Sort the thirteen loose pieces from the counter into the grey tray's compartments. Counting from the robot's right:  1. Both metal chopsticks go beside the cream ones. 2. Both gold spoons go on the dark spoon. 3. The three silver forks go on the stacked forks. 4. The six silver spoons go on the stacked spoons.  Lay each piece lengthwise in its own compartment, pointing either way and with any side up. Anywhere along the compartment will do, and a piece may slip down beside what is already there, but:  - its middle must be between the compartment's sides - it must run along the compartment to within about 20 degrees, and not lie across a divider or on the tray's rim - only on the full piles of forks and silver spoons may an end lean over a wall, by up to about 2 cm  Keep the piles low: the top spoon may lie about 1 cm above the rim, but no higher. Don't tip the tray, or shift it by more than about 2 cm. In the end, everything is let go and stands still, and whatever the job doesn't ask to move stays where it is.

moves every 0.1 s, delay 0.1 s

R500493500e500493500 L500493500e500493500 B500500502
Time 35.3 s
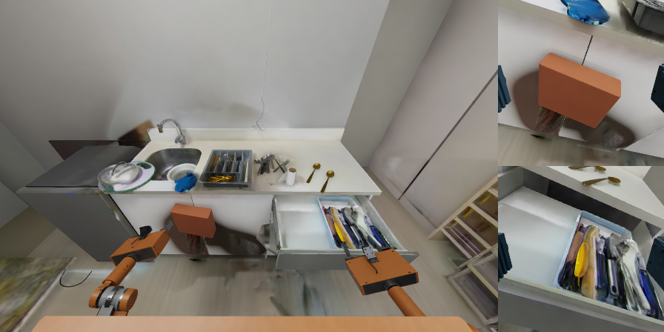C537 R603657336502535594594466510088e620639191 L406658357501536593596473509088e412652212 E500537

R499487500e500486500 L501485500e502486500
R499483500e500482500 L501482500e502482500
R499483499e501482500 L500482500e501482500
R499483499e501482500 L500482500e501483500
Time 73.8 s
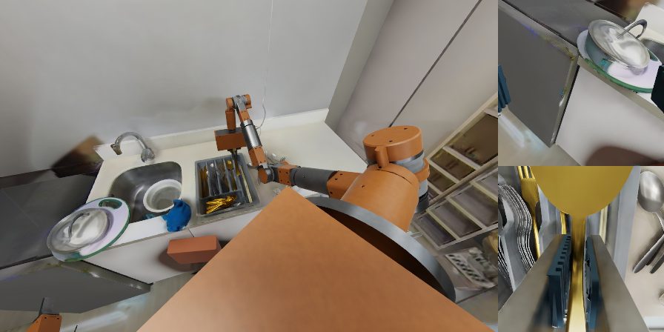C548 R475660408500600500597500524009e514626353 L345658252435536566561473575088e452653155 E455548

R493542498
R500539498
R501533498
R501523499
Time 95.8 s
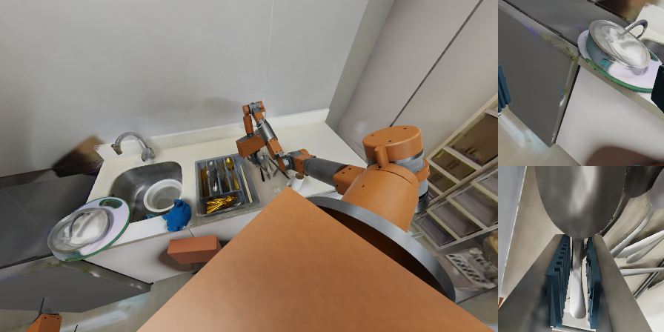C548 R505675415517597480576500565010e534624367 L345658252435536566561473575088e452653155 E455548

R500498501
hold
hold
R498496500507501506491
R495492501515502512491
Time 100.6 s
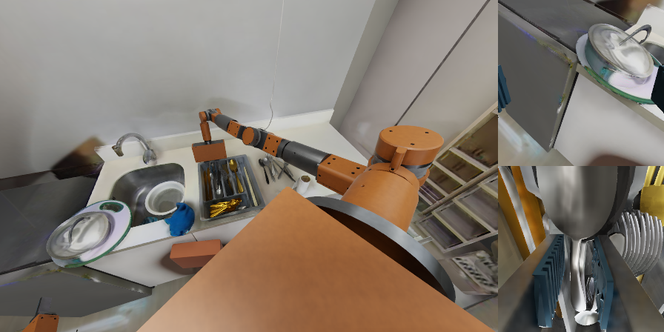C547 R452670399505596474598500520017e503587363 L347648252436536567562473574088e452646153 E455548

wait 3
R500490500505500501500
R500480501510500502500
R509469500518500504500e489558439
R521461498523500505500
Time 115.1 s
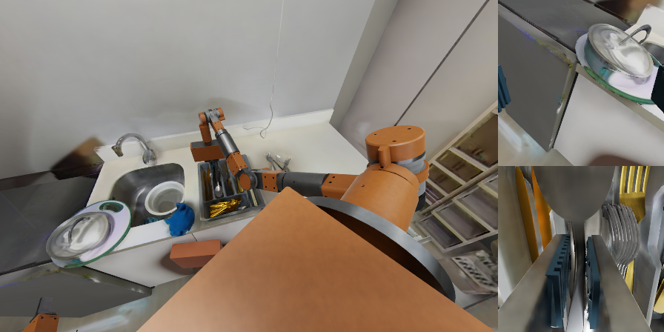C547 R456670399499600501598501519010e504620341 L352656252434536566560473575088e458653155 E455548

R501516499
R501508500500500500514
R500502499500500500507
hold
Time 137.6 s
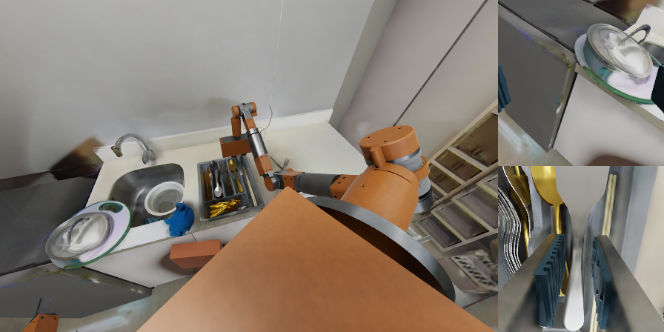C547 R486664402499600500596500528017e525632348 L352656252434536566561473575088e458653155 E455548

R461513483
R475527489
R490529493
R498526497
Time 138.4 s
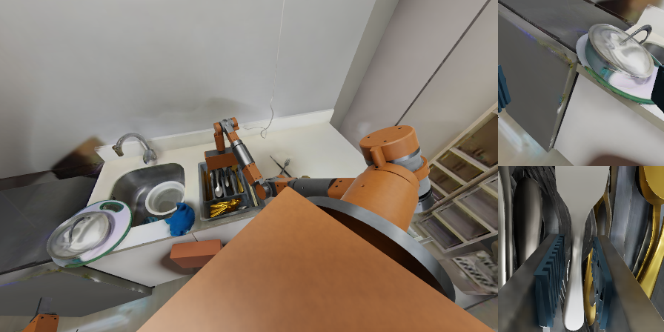C547 R470678396500600501596500527018e518632340 L352656252434536566561473575088e458653155 E455548

hold
hold
hold
hold
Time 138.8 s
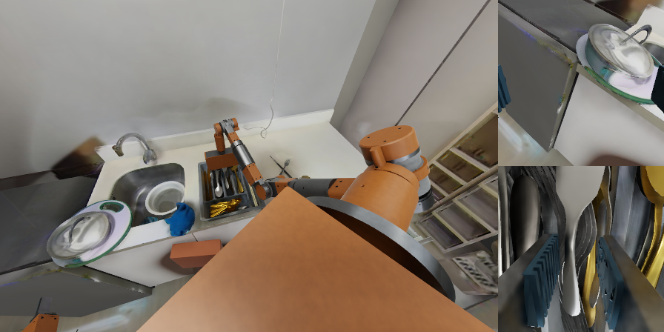C547 R471679396500600500596500527023e518632340 L352656252434536566561473575088e458653155 E455548

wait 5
R500488500
R500476500500501500500
R513464502500506500500
R527456504500510500500
R545476507500514501500
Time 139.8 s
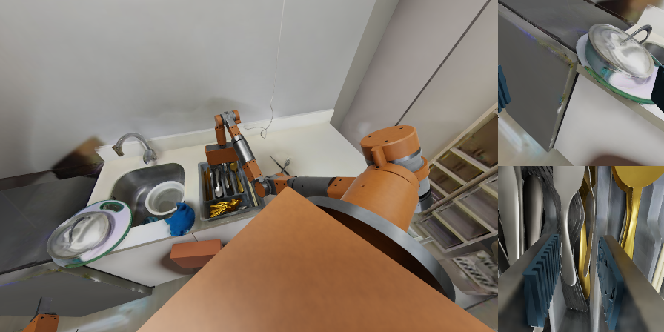C547 R475667395500600499598500522023e519631342 L352656252434536566561473575088e458653155 E455548

R559498509501516501500
R565507509500516500500
R565507508500516500500
R565507508500517499506
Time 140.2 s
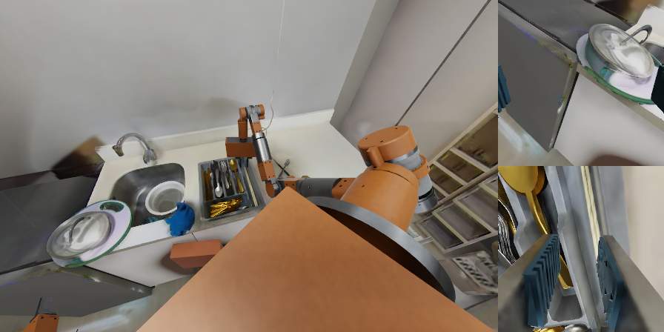C547 R499664399499600500600501498023e530636344 L352656252434536566561473575088e458653155 E455548

R565507508500517500505
R564508508500517500511
R565507508500517500509
R560513507501517499511
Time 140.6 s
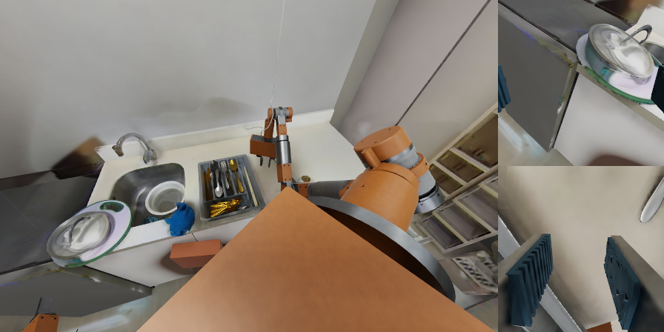C547 R527667403499600500596501473035e544642344 L352656252434536566561473575088e458653155 E455548

R556519507502517498508
R533524504505510498500
R513527501507504497500
R503521498503501498500e508509483
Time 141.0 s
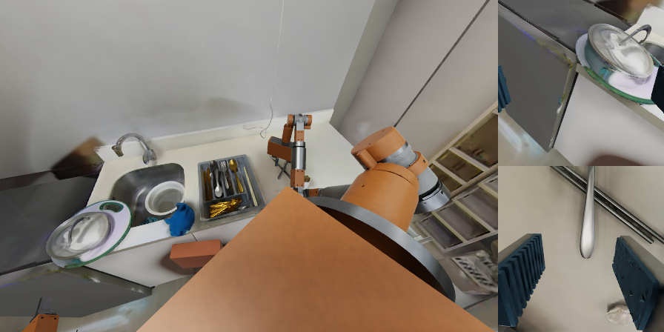C547 R546675406502600507589501455044e554646340 L352656252435536566561473575088e458653155 E455548

R501516497e507505492
R501508499
hold
hold
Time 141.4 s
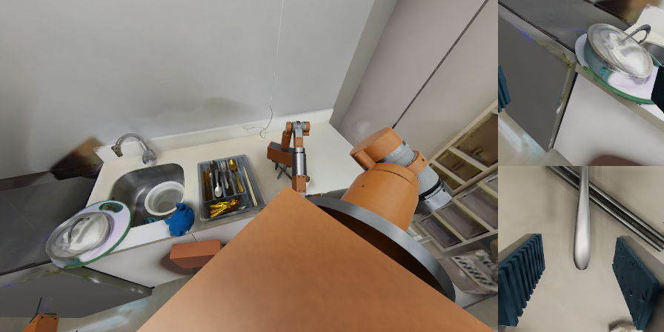C547 R546680406503600508589501455044e556648335 L352656252434536566561473575088e458653155 E455548

hold
R500504499500500500492
R499508498500500500492
R499514496500499500482
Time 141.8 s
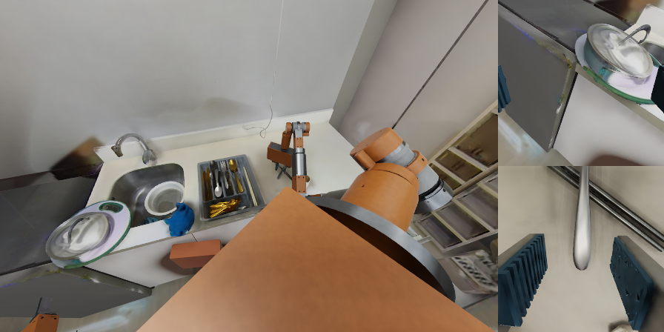C547 R546681405503600508589501455040e556649334 L352656252434536566561473575088e458653155 E455548

R499518496500499500485
R500517497499500500493
R500515498
R500511499
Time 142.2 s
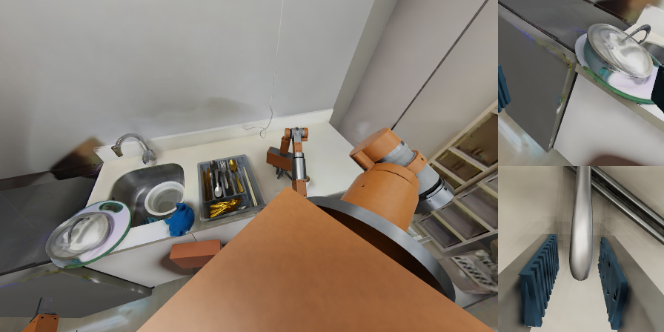C547 R546688404503600508589501455025e556650331 L352656252434536566561473575088e458653155 E455548

R500508499
R500504500500500500476
R500501500500500500476
R500500500500500500485
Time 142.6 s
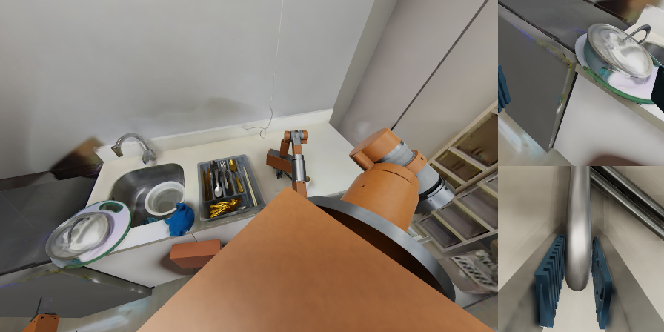C547 R546691404503600508589501455016e557650330 L352656252434536566561473575088e458653155 E455548

R500500500500500500485
R500500500500500500485
R500490500
R500479500
R500466501
R500457501
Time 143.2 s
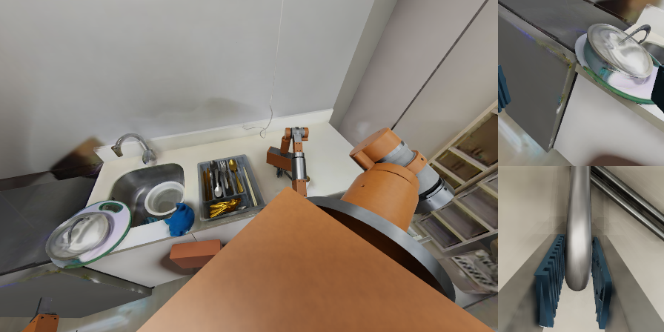C547 R545685404503600507589501455016e556649332 L352656252434536566561473575088e458653155 E455548

R500467502
R500479502
R500490501
R500498501
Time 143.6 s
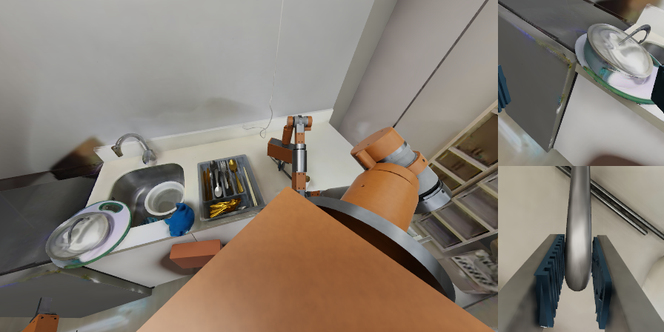C547 R545672404503600507589501455016e555647339 L352656252434536566561473575088e458653155 E455548

hold
hold
R493494497496497502490
R487487495491494504490
R468488492495489502490
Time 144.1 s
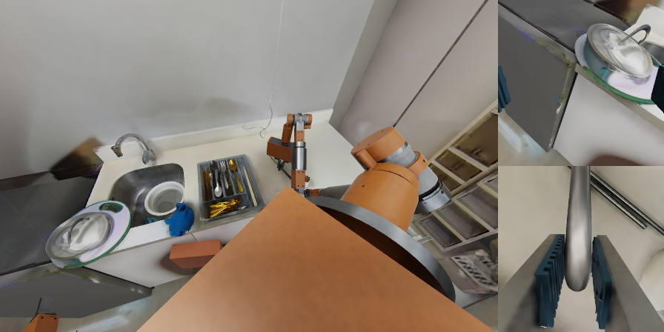C547 R544670403501600502591500458016e554646340 L352656252435536566561473575088e458653155 E455548

R450491489500485501490
R443494484500484500490
R442496484500484500490
R442496484500484500490
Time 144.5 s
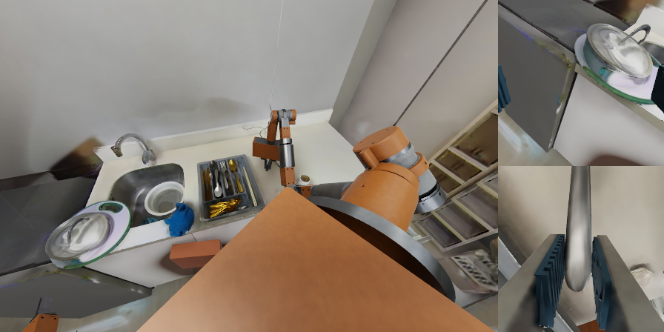C547 R523667397499600500598501478016e544643342 L352656252434536566561473575088e458653155 E455548

R443496484500484500490
R442495484500484500490
R442495484500484500490
R442496484500484500490
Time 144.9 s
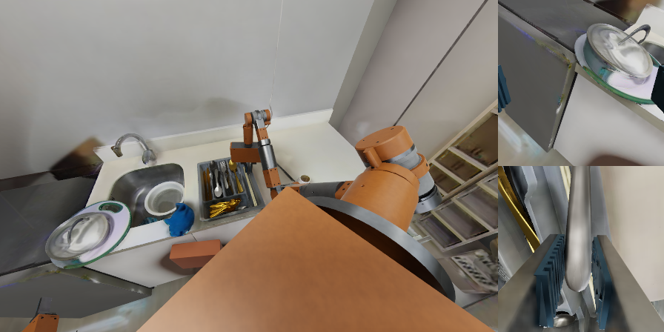C547 R498665390500600500600500503016e531640339 L352656252434536566561473575088e458653155 E455548

R442497483500484500490
R455510487502486501490
R468523491505489501490
R484527494503494500490
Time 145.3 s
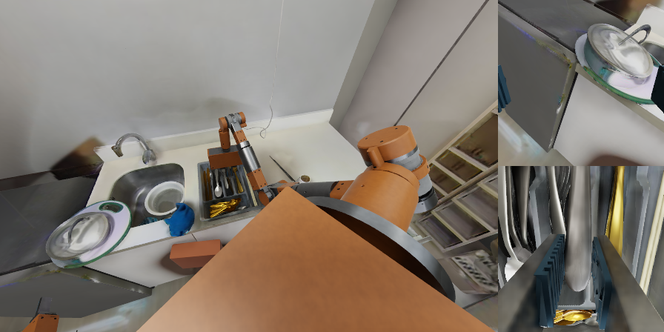C547 R476667385498600503597501524016e521637335 L352656252434536566560473575088e458653155 E455548

R496527497
R501521499
R501515499
R500507500500500500514
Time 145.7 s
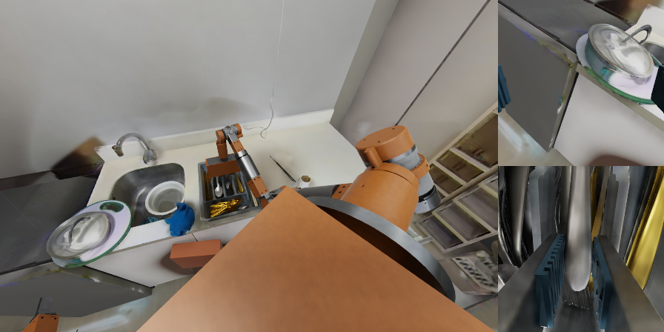C547 R474677384498600505596500528016e523639331 L352656252434536566561473575088e458653155 E455548

R501502499500500500506
hold
hold
hold
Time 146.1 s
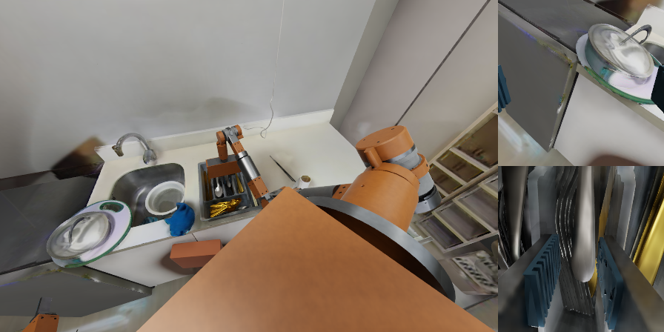C547 R474678384498600505596501528023e523640331 L352656252434536566561473575088e458653155 E455548

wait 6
R500489500
R500478500498500500500
R512467506497498499500
R524458511497497499500
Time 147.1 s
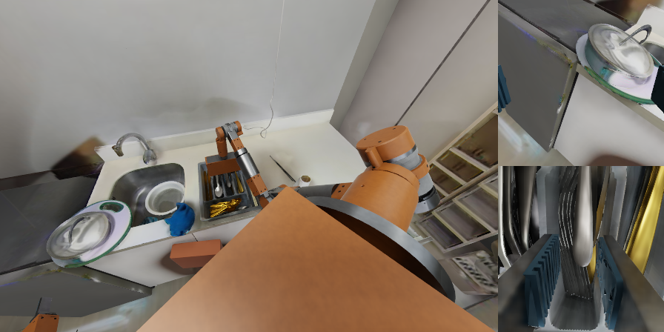C547 R475671383499600502596500529023e523638333 L352656252434536566560473575088e458653155 E455548

R539476519499496500500
R552497524500495500500
R558505524500496500500
R558506523500496500500
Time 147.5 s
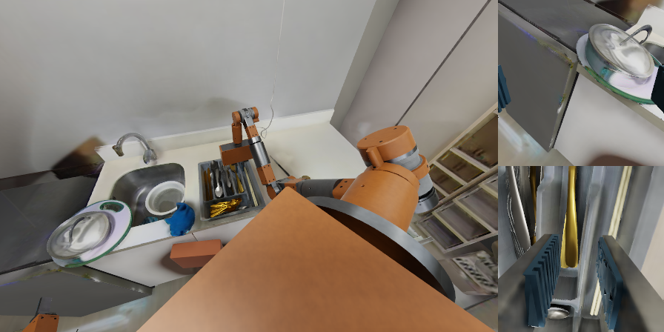C547 R493663391499600500593501536023e531638343 L352656252434536566561473575088e458653155 E455548

R559506523500495499500
R559505525501495499500
R558505524500496500509
R560505524500496499509
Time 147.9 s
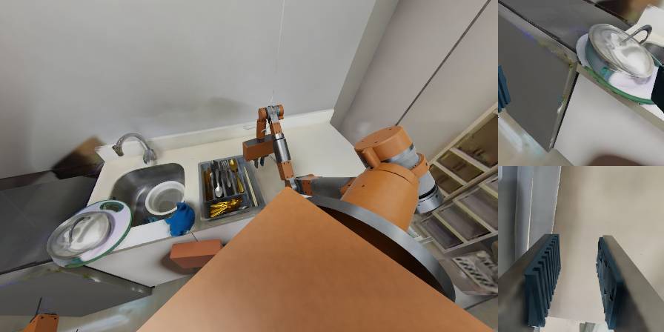C547 R518665401499600500590501543025e550640350 L352656252434536566561473575088e458653155 E455548

R559506523500495499511
R558506523500495500507
R553513520500496500509
R546521517500496499506
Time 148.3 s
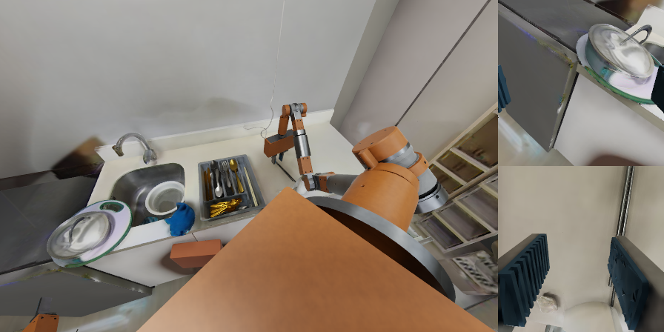C547 R542668412499600500586501551040e568640353 L352656252434536566561473575088e458653155 E455548

R527524510
R510524503
R502519499
R500514499
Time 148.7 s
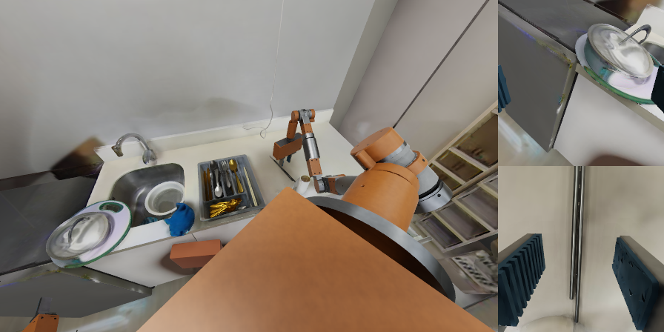C547 R552678415500600500585500553044e576641352 L352656252434536566561473575088e458653155 E455548

R500507499
R500502499
hold
hold
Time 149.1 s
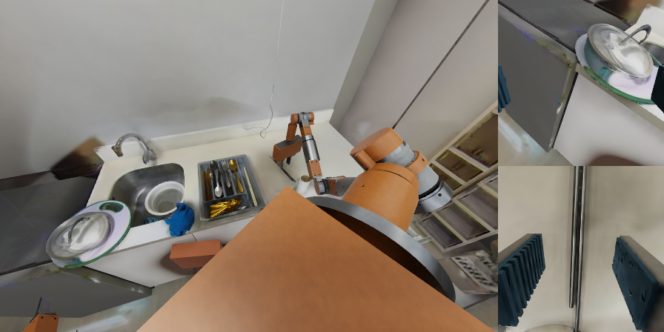C547 R552680415500600500585500553044e576642350 L352656252434536566561473575088e458653155 E455548

R500504500500500500493
R499508500500501500493
R498514500500502500484
R497517501500502500486
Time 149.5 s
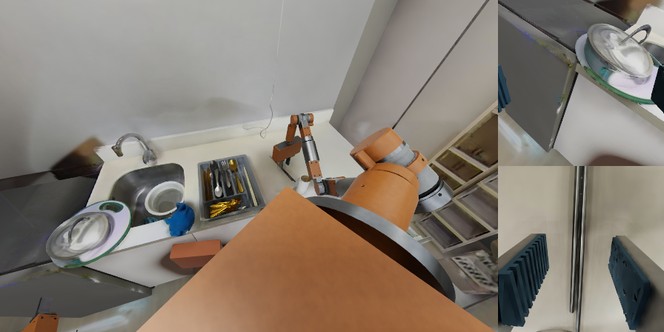C547 R552683416500600500585500553035e576642349 L352656252434536566561473575088e458653155 E455548

R498516500500501500493
R499515499
R500511499
R500508499
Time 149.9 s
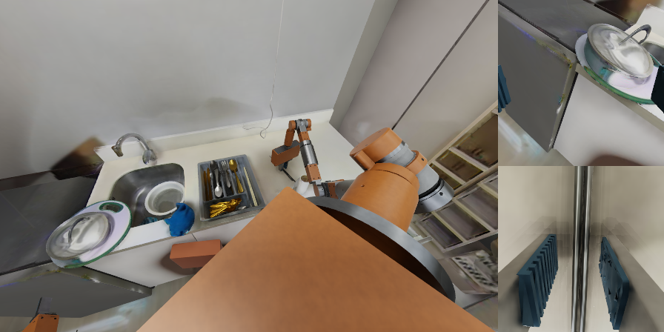C547 R551689416500600500586500551027e576643347 L352656252434536566561473575088e458653155 E455548

R501504500500500500474
R501501500500500500474
R500500500500500500484
R500500500500500500492
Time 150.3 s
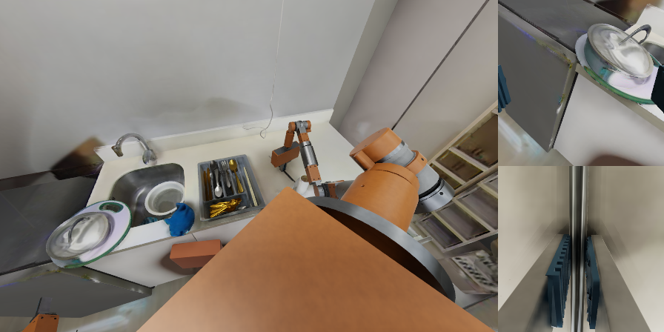C547 R551691416500600500586500551009e576644346 L352656252434536566561473575088e458653155 E455548

R500501500500500500492
R500501500500500500492
R496497506
R492493513
R491486515
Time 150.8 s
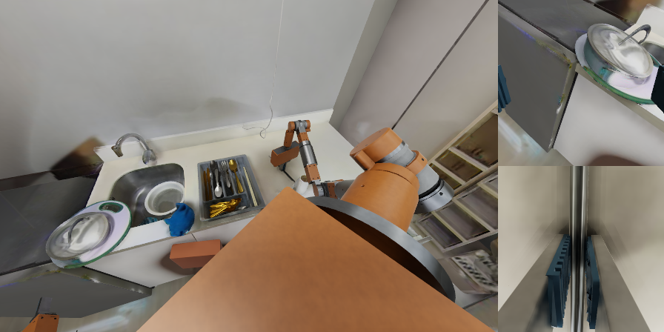C547 R550690417499600500586500551009e575643348 L352656252435536566561473575088e458653155 E455548

R491480516
R495469509
R498459502
R500469502
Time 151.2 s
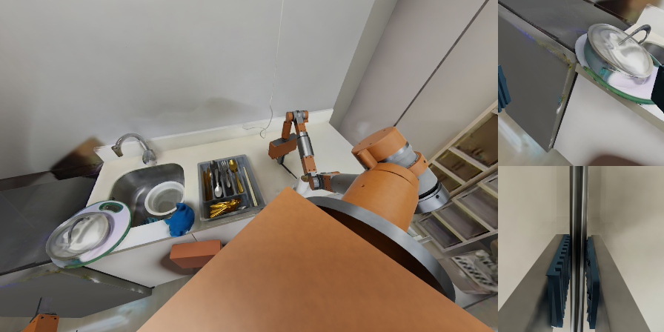C547 R547679421499600500586501551009e571639355 L352656252434536566561473575088e458653155 E455548

R500482502
R500492501
R500498501
hold
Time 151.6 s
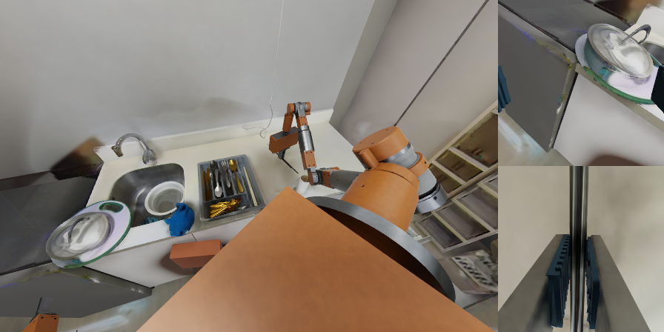C547 R547672422499600500586500551009e570637358 L352656252434536566561473575088e458653155 E455548

hold
R493493496500502500492
R487486492500503500492
R468488482500505501492
R452491473500507501492
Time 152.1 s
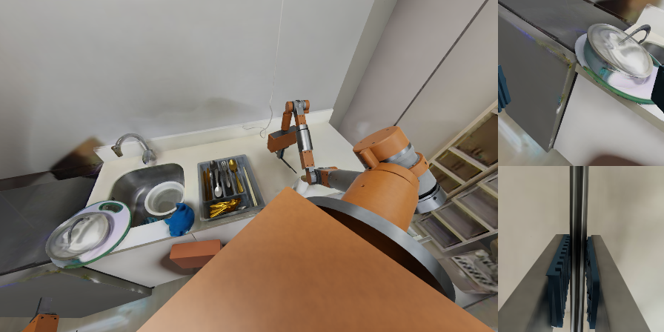C547 R543668419500600500588500547009e567637358 L352656252435536566561473575088e458653155 E455548

R446493469500507500492
R445495468500507500492
R445495468500506501492
R444495468500506501492
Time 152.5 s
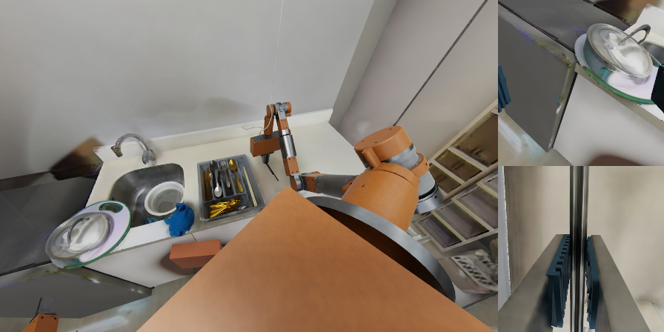C547 R521665406500600500593500537009e551639352 L352656252434536566561473575088e458653155 E455548

R450502471500507500492
R454508473500506500492
R472523483499503501492
R491536494
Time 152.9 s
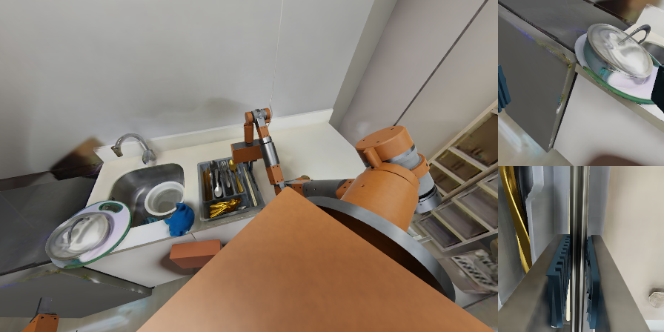C547 R501667394499600500596501528009e537640343 L352656252434536566560473575088e458653155 E455548

R499536497
R500531498
R501522499
R501515499
